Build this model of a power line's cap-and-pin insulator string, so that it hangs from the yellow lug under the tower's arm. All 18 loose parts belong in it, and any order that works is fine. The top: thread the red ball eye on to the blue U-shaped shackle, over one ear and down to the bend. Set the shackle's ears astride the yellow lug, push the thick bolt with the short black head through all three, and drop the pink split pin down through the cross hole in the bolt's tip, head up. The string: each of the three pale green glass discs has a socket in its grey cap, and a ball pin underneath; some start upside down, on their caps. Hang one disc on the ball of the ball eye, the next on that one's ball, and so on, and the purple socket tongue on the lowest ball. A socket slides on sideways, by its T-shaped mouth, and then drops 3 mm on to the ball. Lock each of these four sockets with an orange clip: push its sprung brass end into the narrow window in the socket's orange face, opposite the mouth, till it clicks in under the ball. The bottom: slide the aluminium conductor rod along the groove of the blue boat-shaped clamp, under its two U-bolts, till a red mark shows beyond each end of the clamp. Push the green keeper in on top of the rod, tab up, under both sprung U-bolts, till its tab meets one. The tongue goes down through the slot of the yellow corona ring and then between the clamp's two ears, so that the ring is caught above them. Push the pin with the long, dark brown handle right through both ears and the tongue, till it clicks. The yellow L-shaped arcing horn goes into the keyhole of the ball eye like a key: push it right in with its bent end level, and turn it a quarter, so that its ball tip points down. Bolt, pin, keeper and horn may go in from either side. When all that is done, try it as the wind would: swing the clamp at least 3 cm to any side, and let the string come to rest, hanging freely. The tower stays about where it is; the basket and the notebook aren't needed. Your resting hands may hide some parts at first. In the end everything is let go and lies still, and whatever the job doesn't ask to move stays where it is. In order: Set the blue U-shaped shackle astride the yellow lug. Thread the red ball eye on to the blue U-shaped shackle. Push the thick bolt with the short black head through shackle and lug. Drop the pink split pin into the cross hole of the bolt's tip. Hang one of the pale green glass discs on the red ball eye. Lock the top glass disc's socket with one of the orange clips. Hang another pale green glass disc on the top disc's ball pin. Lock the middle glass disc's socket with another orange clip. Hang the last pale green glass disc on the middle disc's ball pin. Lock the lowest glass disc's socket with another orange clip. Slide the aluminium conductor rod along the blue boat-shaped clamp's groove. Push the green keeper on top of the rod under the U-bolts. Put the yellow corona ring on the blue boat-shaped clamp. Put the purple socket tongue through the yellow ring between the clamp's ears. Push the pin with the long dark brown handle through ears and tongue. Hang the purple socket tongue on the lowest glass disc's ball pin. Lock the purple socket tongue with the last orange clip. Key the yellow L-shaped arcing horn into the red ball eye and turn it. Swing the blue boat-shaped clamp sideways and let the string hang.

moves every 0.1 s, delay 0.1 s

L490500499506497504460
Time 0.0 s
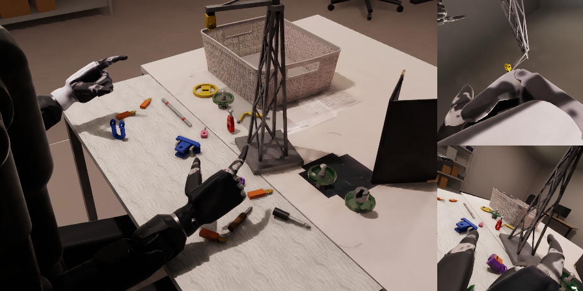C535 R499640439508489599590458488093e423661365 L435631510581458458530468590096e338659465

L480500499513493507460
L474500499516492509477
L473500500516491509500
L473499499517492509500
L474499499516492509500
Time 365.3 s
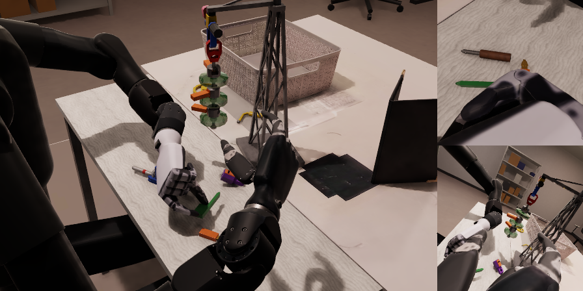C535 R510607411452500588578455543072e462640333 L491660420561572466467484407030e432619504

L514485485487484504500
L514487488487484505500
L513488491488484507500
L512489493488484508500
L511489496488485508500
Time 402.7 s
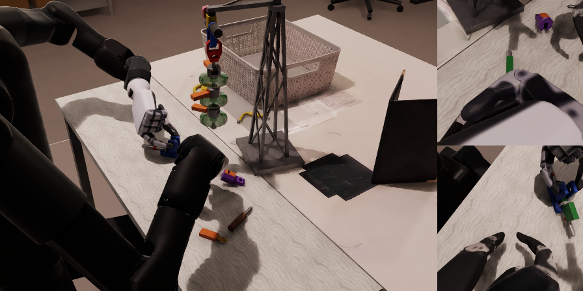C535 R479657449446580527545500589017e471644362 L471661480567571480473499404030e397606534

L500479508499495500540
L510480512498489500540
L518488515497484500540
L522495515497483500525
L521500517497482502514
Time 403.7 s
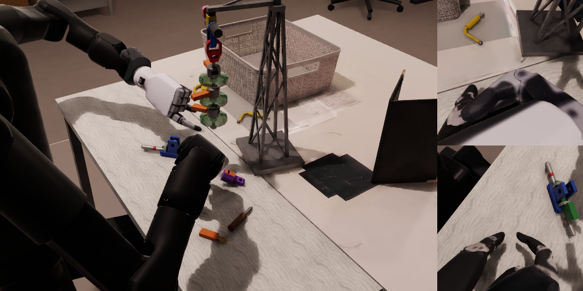C535 R479657449446580527545500589017e471644362 L485655497566574511527491404087e393606535

L509505525496482505500
L508503526495483505500
L506500529495483505500e493505500
L504499531495483504500e493505500
L502498533494482504500
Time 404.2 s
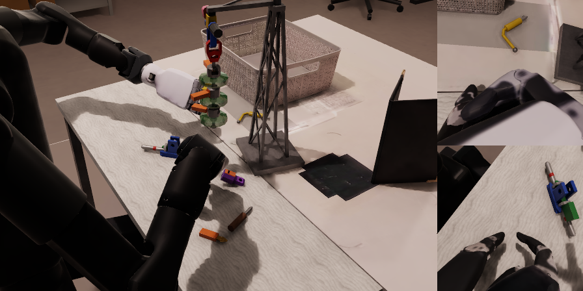C535 R479657449446580527545500589017e471644362 L490656510554581523555487417087e391608535

L500498534494482505500
L498496533494482505500
L497496533494483505500
L496497532494484506500
L495499532494484506500
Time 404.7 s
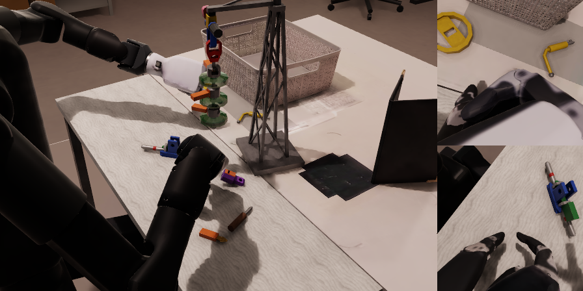C535 R479657449446580527545500589017e471644362 L488656526537589527579485440087e389607536

L497500534494484507500
L500500536493484507500
L503501538493484507500
L505502538494485506500
L506501523496491504500
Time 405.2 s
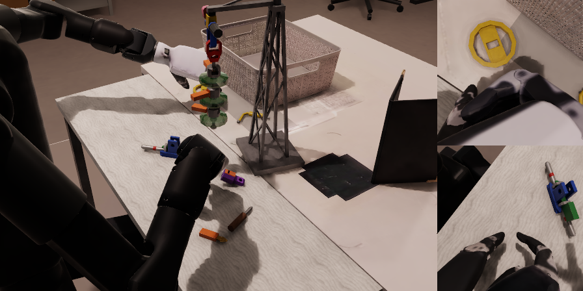C535 R479657449446580527545500589017e471644362 L486658544517596524594491466087e390605536

L505501519495492504500
L504502520493491504500
L504501520494491503500
L503501517494492503500
L503502512493493503500
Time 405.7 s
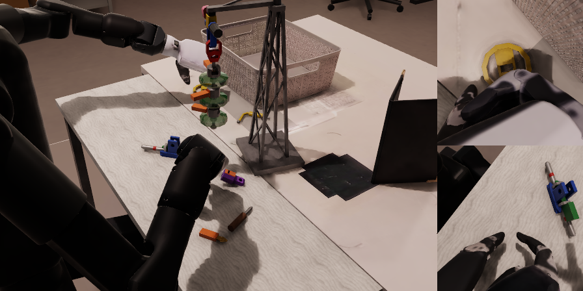C535 R479657449446580527545500589017e471644362 L487660552509598517598495480087e395605535

L503502511493494503500
L502501509494495502500
L502499506497497501500
L502500504496497501500
L501501504494496501500
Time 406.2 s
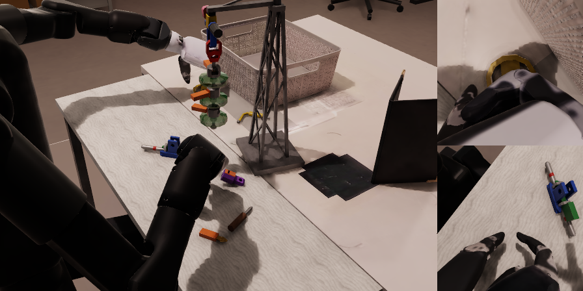C535 R479657449446580527545500589017e471644362 L487661557503600508599498489087e399604534

L501502506493495502500e509493498
L500502507493495502500e510492498
L501500506497497501500
L502498502
L503499498
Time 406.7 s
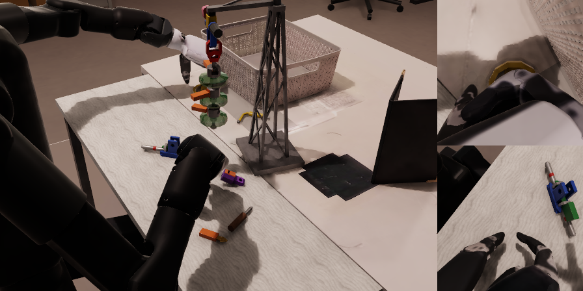C535 R479657449446580527545500589017e471644362 L486662560500600498600500497087e402603533

L502499498
L502499498
L502499499
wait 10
L499507500
L498512500
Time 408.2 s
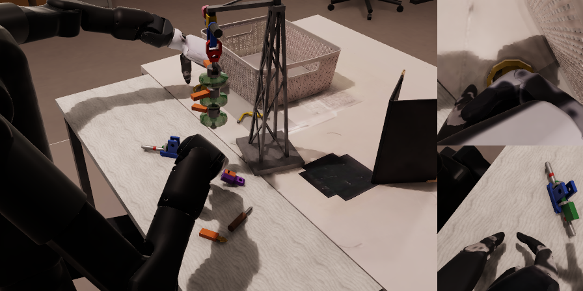C535 R479657449446580527545500589017e471644362 L487662559502600498600498497087e402603533

L498513500500499501500
L497514499
L498512500
L498509500
L498509501e504498499
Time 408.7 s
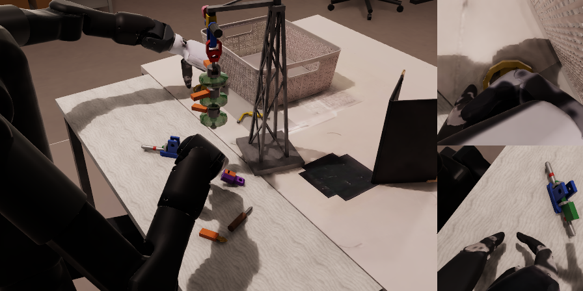C535 R479657449446580527545500589017e471644362 L487666559501600497600499497087e403605532

L498509501e504498499
L498508502502501502487
L499505502501500501487
L499505501500500501487
L499506499500500501493
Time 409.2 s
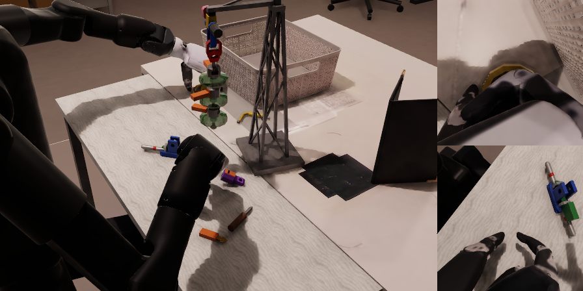C535 R479657449446580527545500589018e471644362 L487668559501600498600499497076e404605531

L499506499500500501486
L499506497500501501489
L498505497500501501493
L498505497500500501493
L498506498500500501493
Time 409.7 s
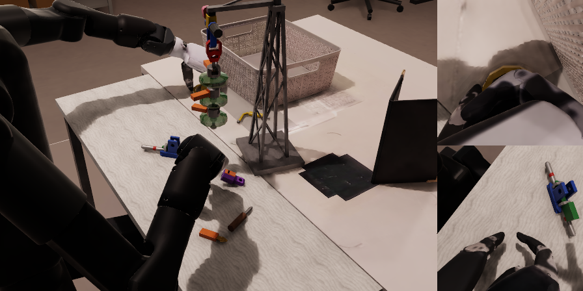C535 R479657449446580527545500589018e471644361 L487668560501600498600499498071e405605531

L498506498
L498505498
L498505497
L498505498
L498505498
L498505498
L498505498
L498505498
R502499485503502501500 L499494498
R504499470506503503500 L500481498
R505502470504503503500 L500480500
R505503467503504504500 L497485489500501501490
